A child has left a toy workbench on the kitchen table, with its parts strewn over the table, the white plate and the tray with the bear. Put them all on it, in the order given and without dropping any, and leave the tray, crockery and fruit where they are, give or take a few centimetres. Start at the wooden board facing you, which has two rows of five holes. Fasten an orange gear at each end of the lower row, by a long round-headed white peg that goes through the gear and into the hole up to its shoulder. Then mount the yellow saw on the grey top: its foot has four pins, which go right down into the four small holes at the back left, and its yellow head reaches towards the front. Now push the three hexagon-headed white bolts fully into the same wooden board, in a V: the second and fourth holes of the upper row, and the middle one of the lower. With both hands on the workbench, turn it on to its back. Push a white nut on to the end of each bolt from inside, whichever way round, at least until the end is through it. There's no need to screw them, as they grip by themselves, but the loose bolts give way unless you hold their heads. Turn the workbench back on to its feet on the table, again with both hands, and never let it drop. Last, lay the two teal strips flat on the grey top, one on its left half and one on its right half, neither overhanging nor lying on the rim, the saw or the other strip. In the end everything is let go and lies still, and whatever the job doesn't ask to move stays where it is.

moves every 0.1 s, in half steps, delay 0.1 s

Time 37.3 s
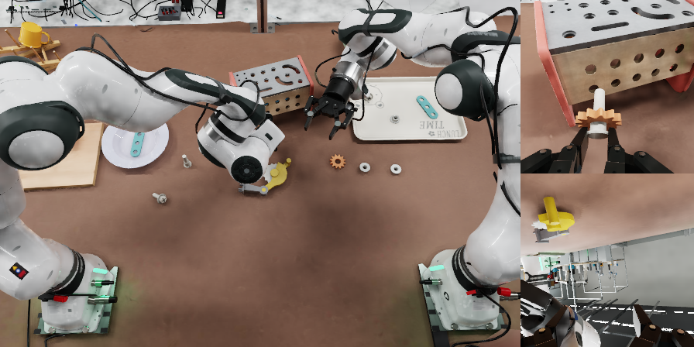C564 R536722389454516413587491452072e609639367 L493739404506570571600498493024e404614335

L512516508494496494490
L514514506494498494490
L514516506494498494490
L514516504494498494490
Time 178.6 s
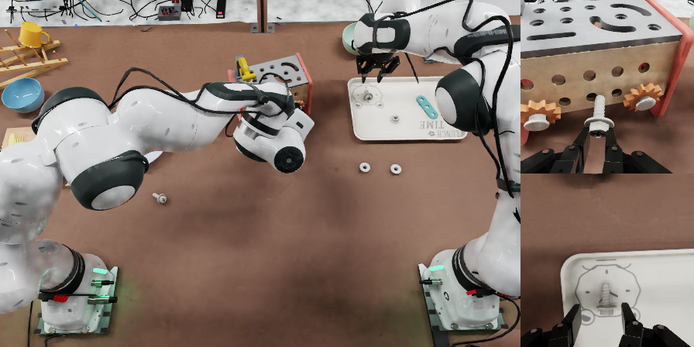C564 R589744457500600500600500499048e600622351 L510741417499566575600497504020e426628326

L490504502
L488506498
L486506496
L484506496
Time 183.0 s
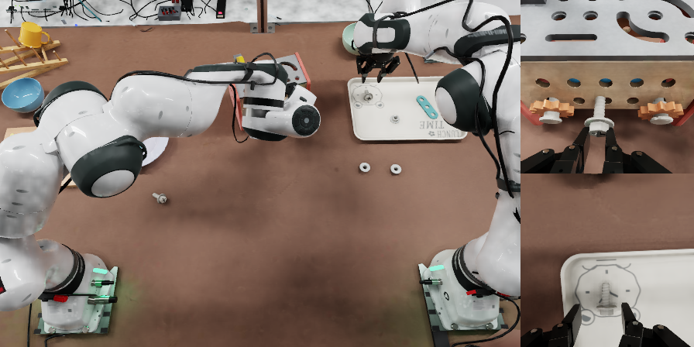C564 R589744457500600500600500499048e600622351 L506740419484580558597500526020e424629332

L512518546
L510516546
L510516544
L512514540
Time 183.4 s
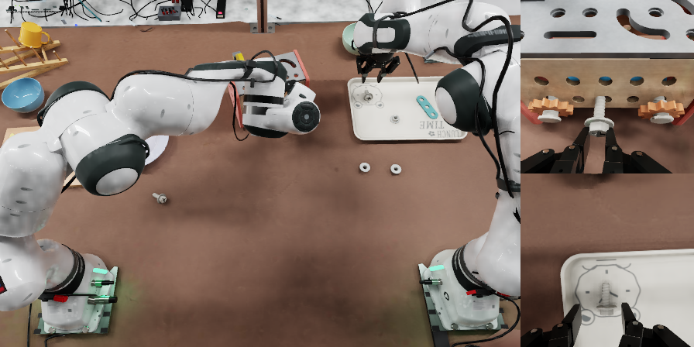C564 R589744457500600500600500499048e600622351 L506740422484580558596500526020e425631333

L514514534
L516514530
L516514528
L516514528
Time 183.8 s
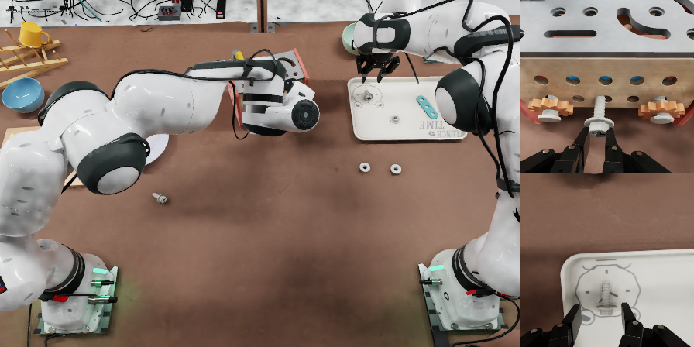C564 R589744457500600500600500499048e600622351 L506741423483580558596500527020e425631334

L516510528
L516504524
L516496518
L514492514
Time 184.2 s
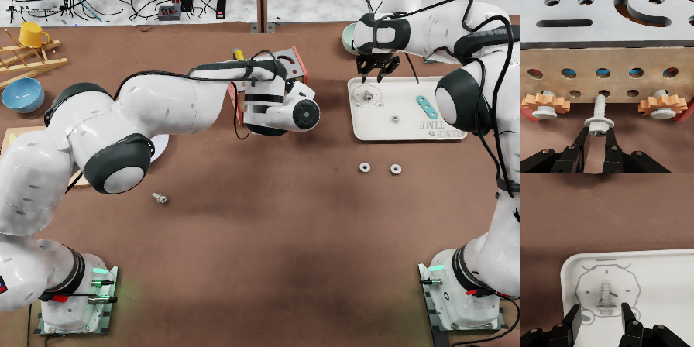C564 R589744457500600500600500499048e600622351 L506743425483580558596501527020e426634335

L510492508
L506492502
L502494498
L500496496
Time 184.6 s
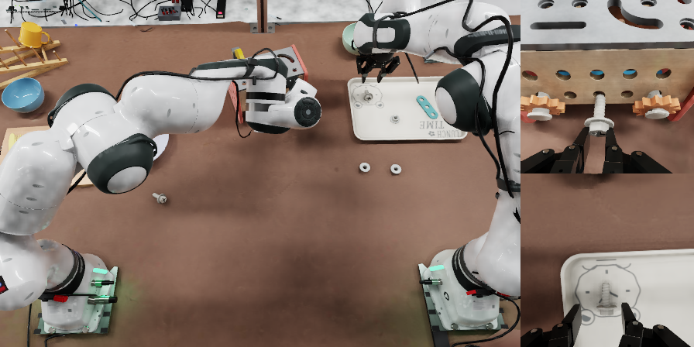C564 R589744457500600500600500499048e600622351 L508743427484579559596500527020e426635335

L498498496
L498498496
L498498496
L498498496
L498498496
L498498496
L498498496
L498498496
L498498496
L498498496
L498498496
L498498496
L496498498
L496498498
L496498498
L496498498
L498498494
L500496488500502500490
L500496484
L500494488510514500490
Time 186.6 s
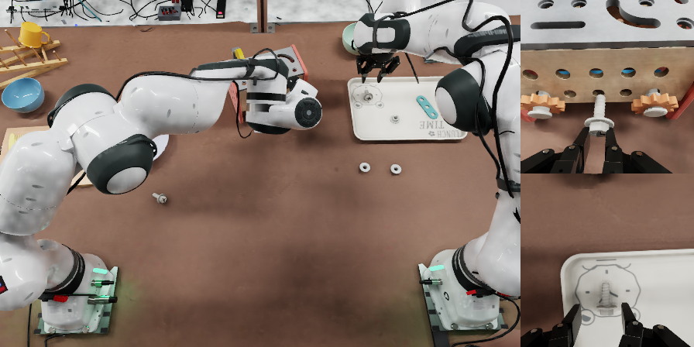C564 R589744457500600500600500499048e600622351 L508742426484579559596500526020e426635335

L500494492518524498490
L498492498526534496490
L494494498528536494490
L492494494520526494490
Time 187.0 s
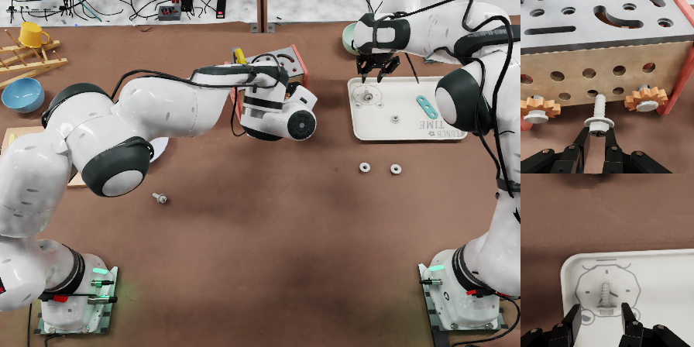C564 R589744457500600500600500499048e600622351 L509741426491574567599499514020e426632333

L492496492510514496490
L498494494504506496490
L502494498504504496490
L506496500504504496490
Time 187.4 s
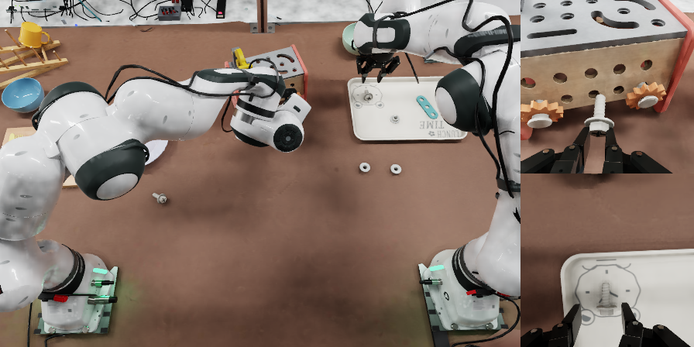C564 R589744457500600500600500499048e600622351 L507741425497570571600498507020e425629330

L506498500502502496490
hold
hold
hold
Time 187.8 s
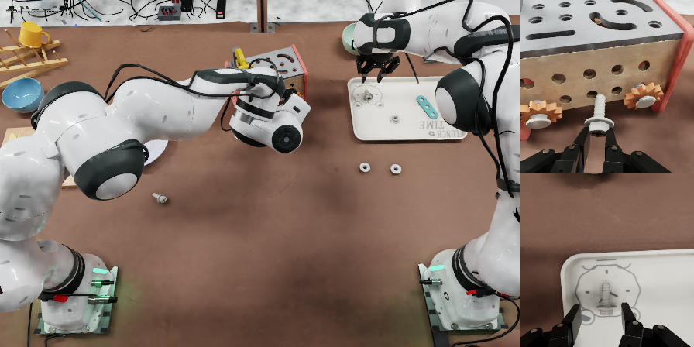C564 R589744457500600500600500499048e600622351 L508741425498570572600497506020e424629330

hold
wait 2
L498500504
L496502508502500500490
L496504510
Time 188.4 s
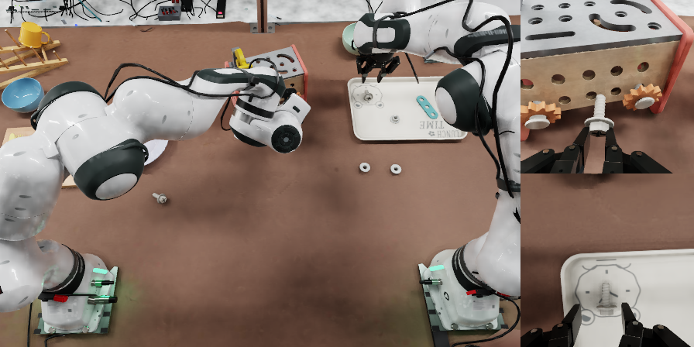C564 R589744457500600500600500499048e600622351 L508741425499569572600496506020e424629330

L496504510
L496506508
L496506504
L494508502
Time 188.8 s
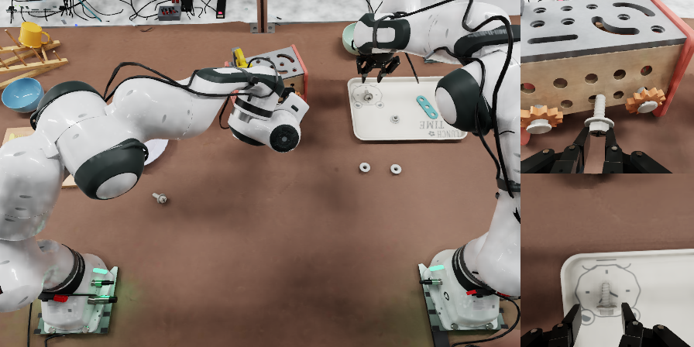C564 R589744457500600500600500499048e600622351 L507741426499569572600496506020e424629330

L494508500
L492508500
L492506500
L492504502
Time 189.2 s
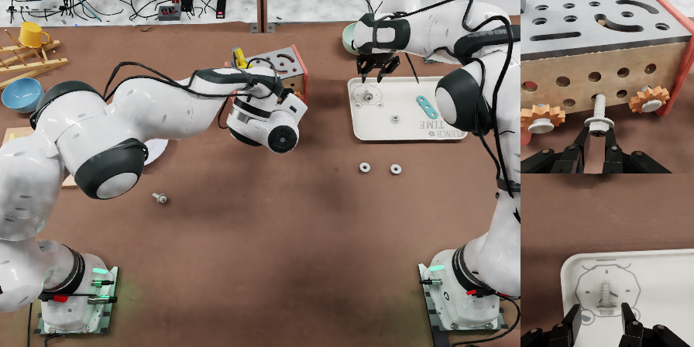C564 R589744457500600500600500499048e600622351 L506742426499569572600496506020e424629331

L492504502
L492502502
L492502500
L494500502496498498490
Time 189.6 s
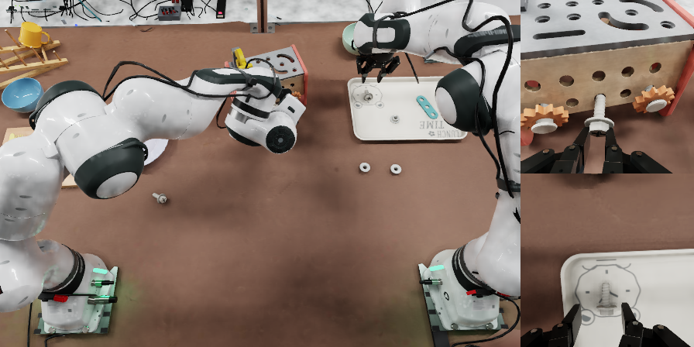C564 R589744457500600500600500499048e600622351 L505742427499569572600496506020e424628331

L498498502494496500490
L500496504490494500490
L500498506488492500490
L500500506484492500490
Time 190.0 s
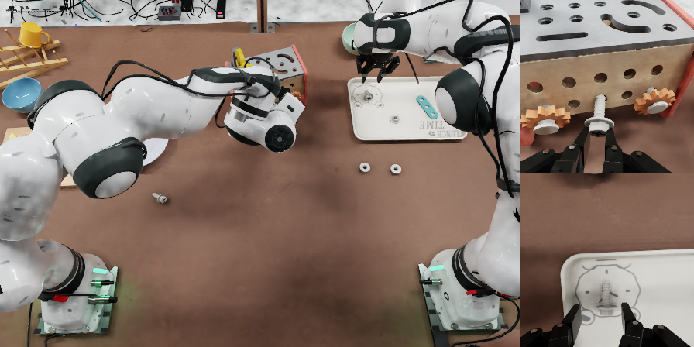C564 R589744457500600500600500499048e600622351 L504742427498569572600495507020e424628331

L504500508484492502490
L504502508486492502490
L502504508490494504490
L502506508492496504490
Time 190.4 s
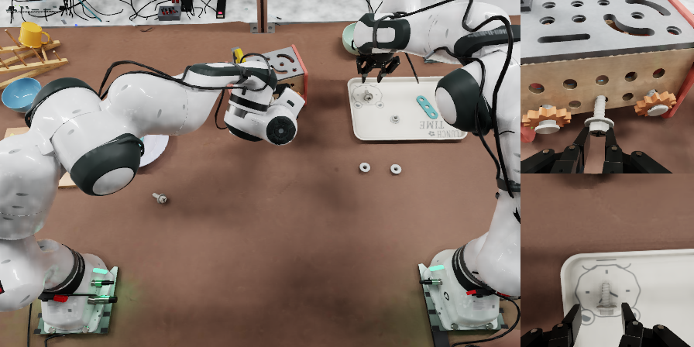C564 R589744457500600500600500499048e600622351 L505741427498572569599495509020e423627332

L502506508494496504490
L502506508494496504490
L502508508494496504490
L502508508
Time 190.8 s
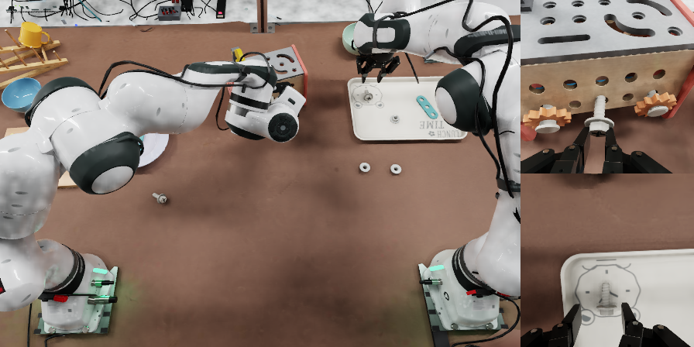C564 R589744457500600500600500499048e600622351 L505740427496574567599495511020e422628332

L502510508
L502510508
L502510506
L502506504
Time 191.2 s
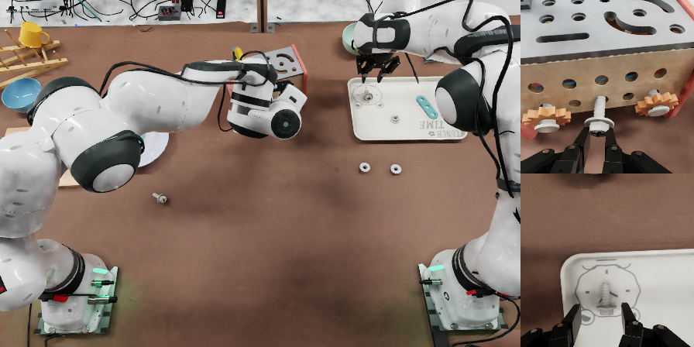C564 R589744457500600500600500499048e600622351 L504741427495575566599497512020e422628333

hold
L504498496
L504496494
L504494494
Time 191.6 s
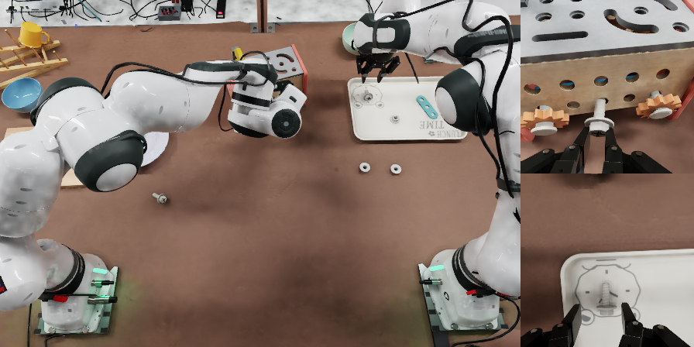C564 R589744457500600500600500499048e600622351 L504742429494575566599497512020e423629334

L504496494
L504496494
L504496494
L502496496
L500496498
L498496500
L498496500
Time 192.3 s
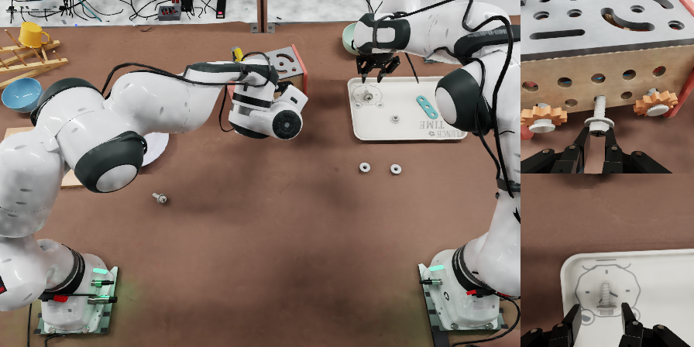C564 R589744457500600500600500499048e600622351 L505742428495575566599497511020e423629333

L498496500
L498496500
L496498500
hold
L496500498
L496500498
L496500496
L496500496
L498500500494496500490
L498498502490490500490
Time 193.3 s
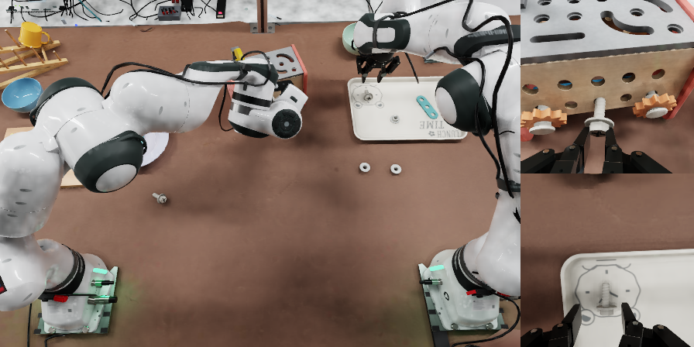C564 R589744457500600500600500499048e600622351 L505742428495575566599497512020e423629333

L500498508486484502490
L504496516486480504490
L508496522488478504490
L510504528488476504490
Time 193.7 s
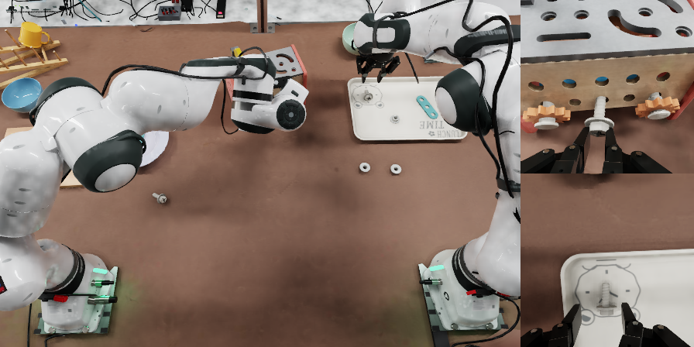C564 R589744457500600500600500499048e600622351 L504740427490579561598497519020e423629334

L508510534492482502490
L506514540494488502490
L504516542496492502490
L504516540
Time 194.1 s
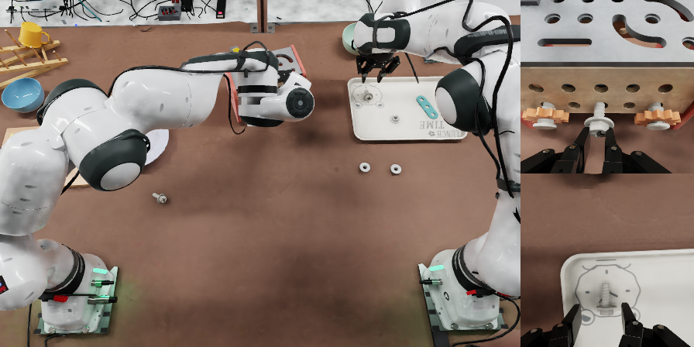C564 R589744457500600500600500499048e600622351 L504740430485581557596499526019e424632335

L504516534
L504516530
L504514528
L504514526
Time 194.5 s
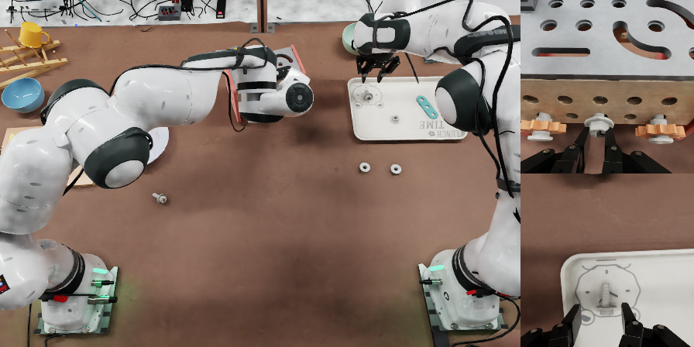C564 R589744457500600500600500499048e600622351 L503740433484581557596499527019e424634337

L506512524
L508512520
L508512518
L508510516
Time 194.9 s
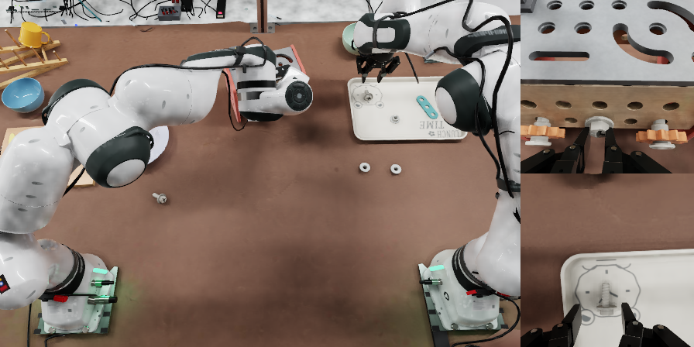C564 R589744457500600500600500499048e600622351 L503741434484581557596500527019e424635338

L508510514
L508510514
L510510512
L508508512
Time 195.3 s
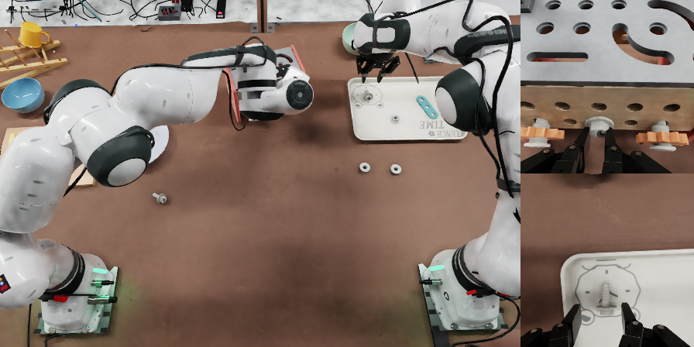C564 R589744457500600500600500499048e600622351 L503741435483581556596500528019e424636339

L506504510
L502502508
L500502504
hold
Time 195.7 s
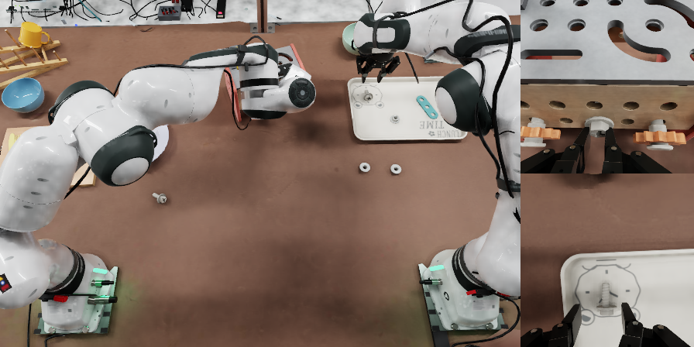C564 R589744457500600500600500499048e600622351 L504742436483581556596500528019e425637340

hold
hold
L498502500500502500525
L498502500500502500525
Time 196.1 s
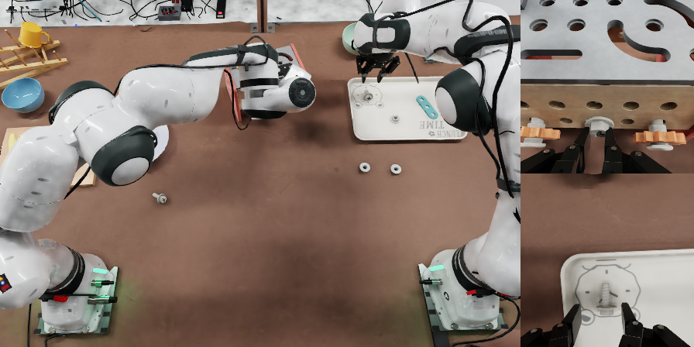C564 R589744457500600500600500499048e600622351 L504742436483581556596500528019e425638340

L498502500500502500525
L500500498502500498518
L504496496502502498505
L506492494
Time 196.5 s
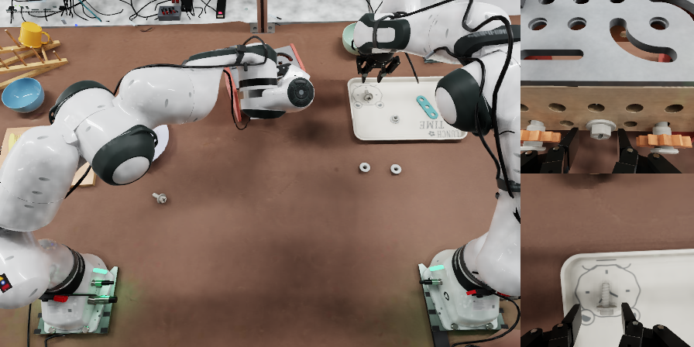C564 R589744457500600500600500499048e600622351 L503743437483582555596501528044e425638340

L502492494
L500492494
L498494494
L498494496
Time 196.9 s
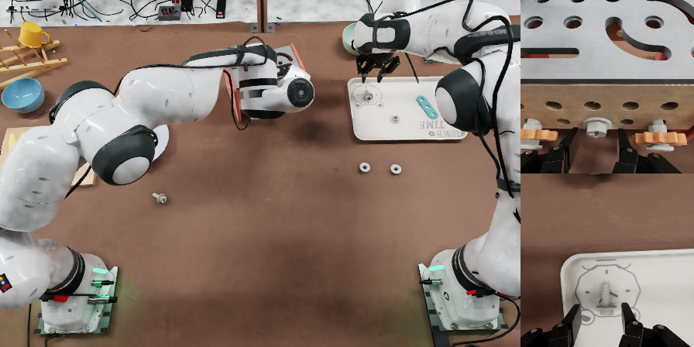C564 R589744457500600500600500499048e600622351 L504743437484582555596500528044e425638340

L496494498
L494494500
R502526500 L492494500
R504548502 L492494500
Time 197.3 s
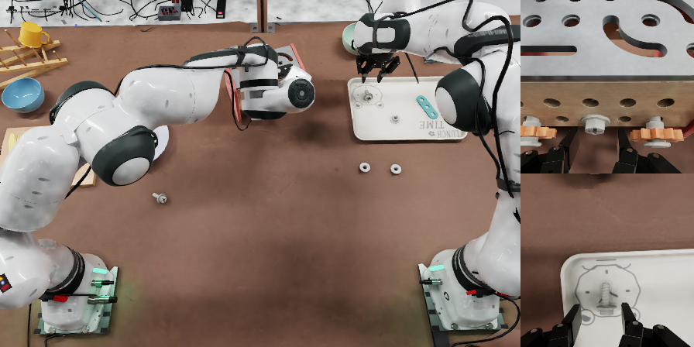C564 R589744457500600500600500499048e600622351 L505743436485582556596500527044e425638340

R506552502 L492496500
R506560506 L494498500
R506558510
R502552512504502502500
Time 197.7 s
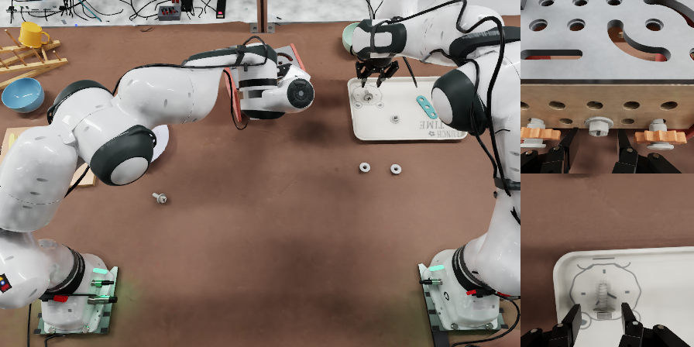C564 R590749456501600498600499499048e599624353 L504742436484581556596500528044e424637340

R500546512
R496540512
R494536512504502504500
R494526512504502504500
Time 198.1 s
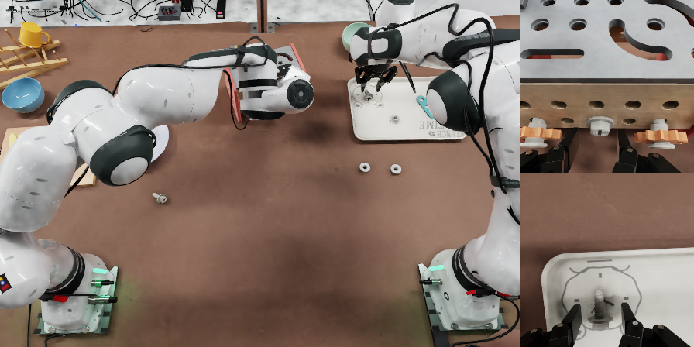C564 R591755456502600498600498499048e599626355 L504742436484581556596500528044e424637340

R494526512504502506500
R494526514504502506500
R494528514504502506500
R494530514504502506500
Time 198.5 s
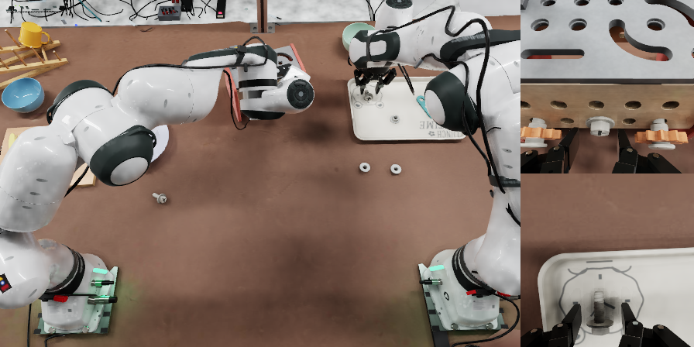C564 R591757455503600498600497499048e598628355 L504742436484581556596500528044e424637340

R494526514504502506500
R494520514504502506500
R494516514504500504500
R494512514504500506500
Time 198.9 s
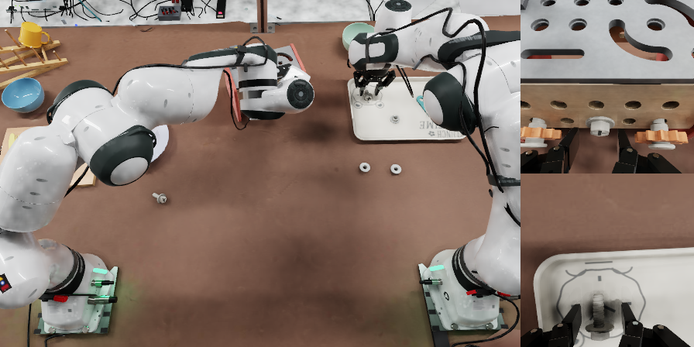C564 R591759455502600498600497498048e598628356 L504742436484581556596500528044e424637340

R496510512
R498508508
R500504504
hold
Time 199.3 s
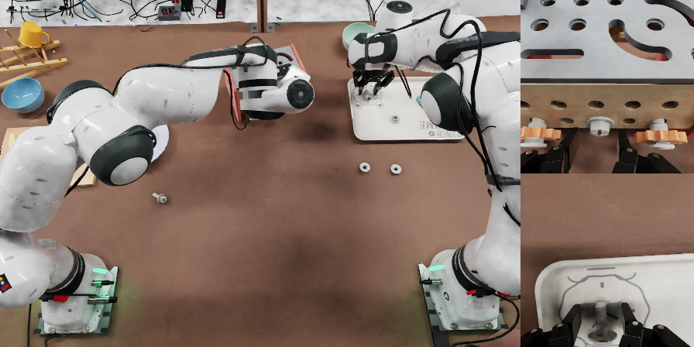C564 R590760457500600500600500497048e598630357 L504742436484581556596500528044e424637340

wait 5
R502500498
R502502498
R502502498
R502502498
R502502498500500500460
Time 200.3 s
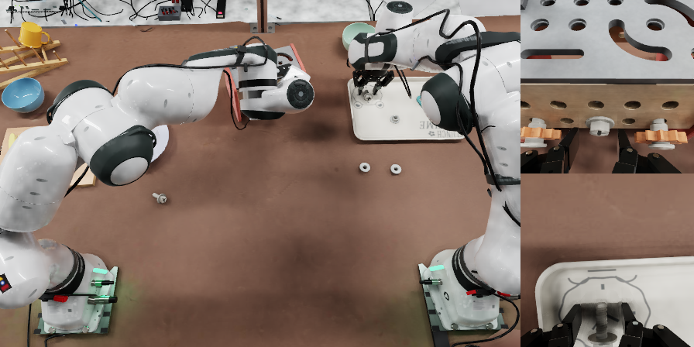C564 R590761457500600500600500498048e598630357 L504742436484581556596500528044e424637340

R502502498500500500460
R502502498500500500460
R500502498500500498469
R500502496500500498485
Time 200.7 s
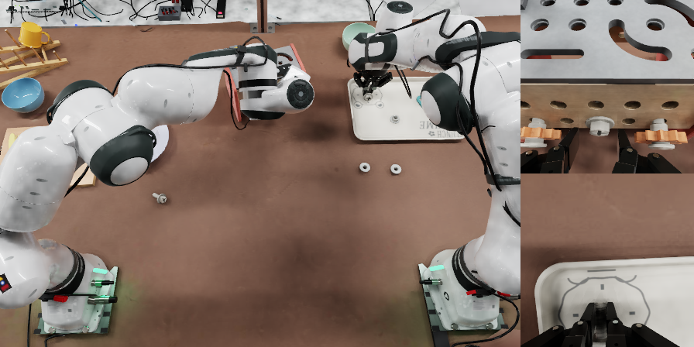C564 R590761457500600500600500498013e598630357 L504742436484581556596500528044e424637339

R500502496500500498490
R500502498500500498490
R502502498500500498490
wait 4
R496460494500500502490 L510468466500498500508
R490416490 L520438434502496502508
R468404476500498512490 L522422410506492504508
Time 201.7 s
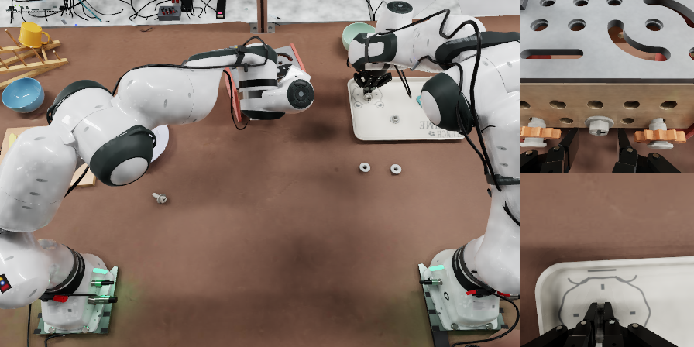C564 R590761457500600500600500498010e598630357 L504742436484581556596500528044e424637339

R452402460498496520490 L517416396510488508500
R440416442496496528490 L507422394512486510500
R450440444494496524490 L492448418510490508500
R446450440494494528490 L484454426512488508500
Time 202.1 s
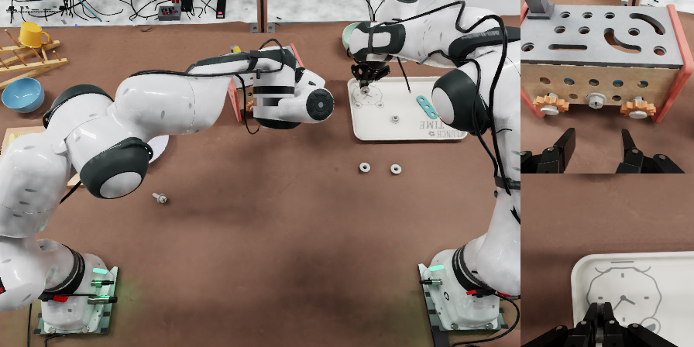C564 R583749456492600502600508500010e600623352 L511730423480578560595499532052e426632331

R438452440494494532490 L480456430512486510500
R428450436494492536490 L482450424514484512500
R446452448496494530490 L484456434512488510500
R444448448496494530490 L490450432514488510500
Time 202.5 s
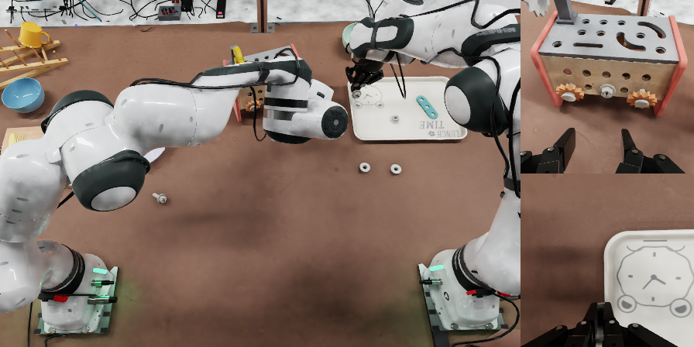C564 R574746448480598499598520502010e602618349 L512724413474573563593501538052e428629325

R440446448498494534490 L492446430516486510500
R428442444498492538490 L494440424518484510500
R446448452498494530490 L498450440514488508500
R444446450498494530490 L502448438514488508500
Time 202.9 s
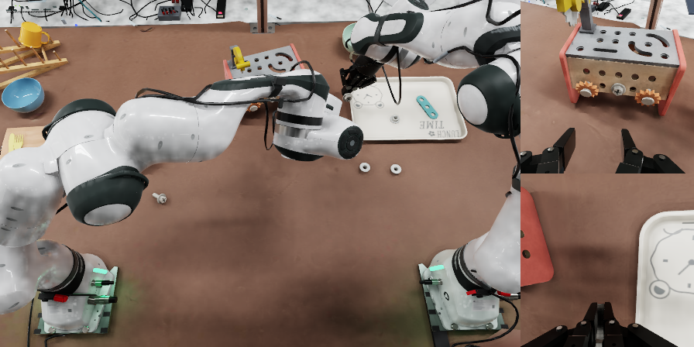C564 R564742442466594498594534505010e605615345 L512717403467567567590501543052e429628319

R440444448498494532490 L502448436514488510500
R428440444498492536490 L502442430516486510500
R444446452498492530490 L504456442514488510500
R444444450498492532490 L504474462510492508500
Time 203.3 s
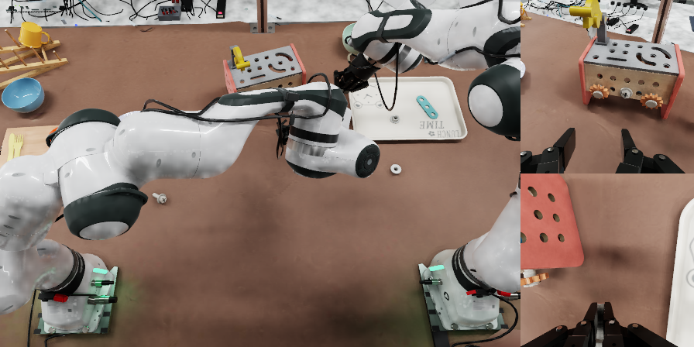C564 R555737436454589497589546507010e607612343 L513709393461561569587500549052e431628314

R438442448496492534490 L500494486504494506500
R430438444496492538490 L496504500
R446444454498492530490 L494508506
R444442454498492532490 L494506502
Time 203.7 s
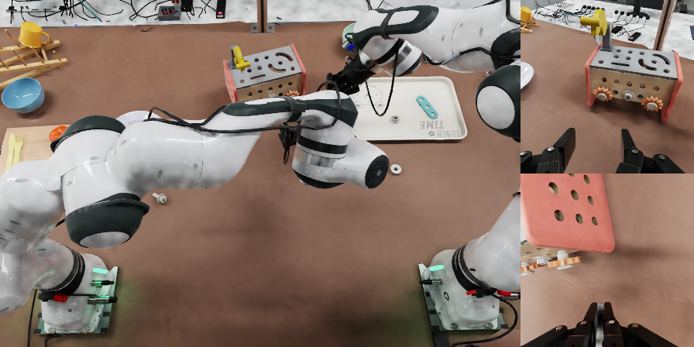C564 R545733430443582494581558509010e608610340 L514706390459558570587500550052e432629312

R438438452498492534490 L496504498
R430434446498492538490 L498504496
R446442458500494532490 L500504494
R446440456500494532490 L500504494
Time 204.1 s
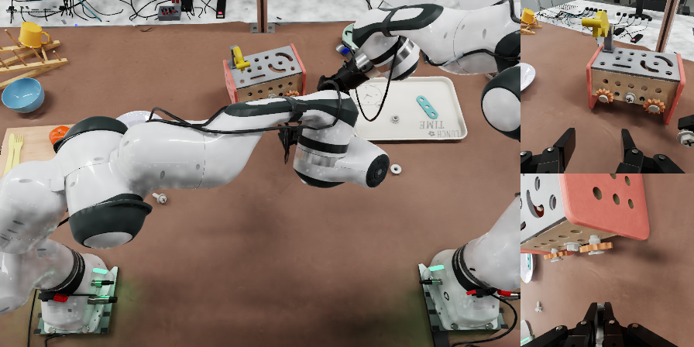C564 R536729424432573491572568511010e608609339 L513706390458557570586500551052e433630312

R440438454500494534490 L500502494
R430432448500492538490 L500502494
R446440458500494532490 L500500494
R446438458500494532490 L500500494
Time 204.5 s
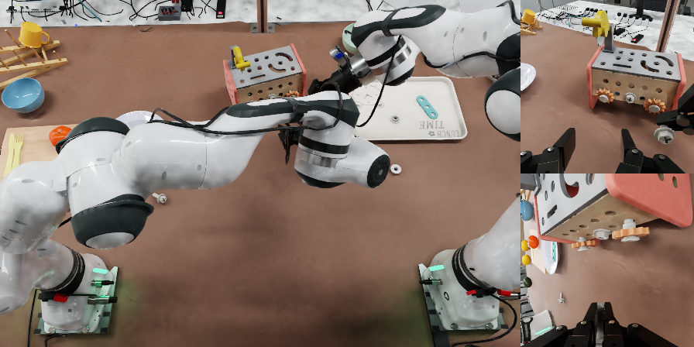C564 R526725417423563489562577512010e608608338 L513706390457557570586501552052e433631312

R442434456500494534490 L498502496
R436432454500492538490 L498502496
R448438462500494532490 L498502496
R454442466500494530490
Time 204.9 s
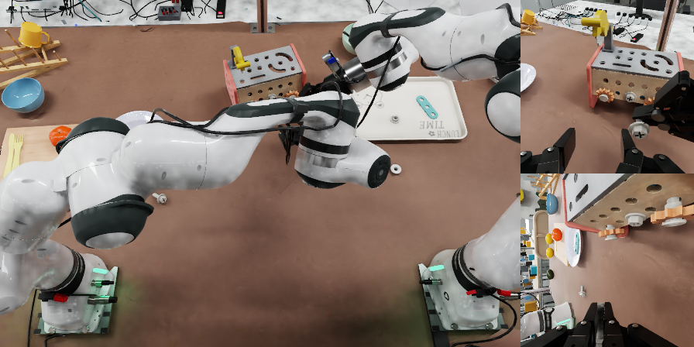C564 R517721411416552486551585513010e608608337 L514706390457557570586502551052e433631312

R460444472500496528490
R464446476500496526490
R470452480502498524490
R474456484502498520490
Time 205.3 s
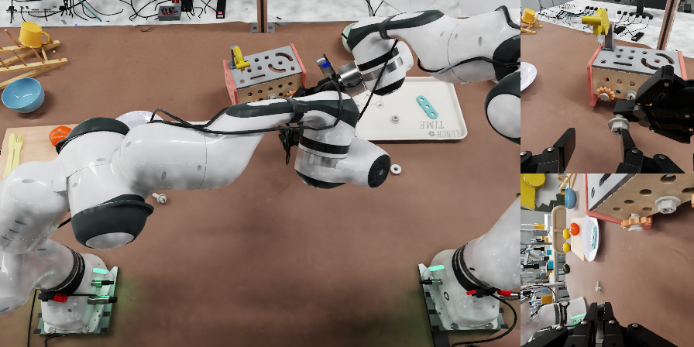C564 R511717406412544483542590514010e608608337 L513707390457558569586502551052e433631312

R478458488502498518490
R480460490500498518490
R482460492500498518490
R482462494500498518490
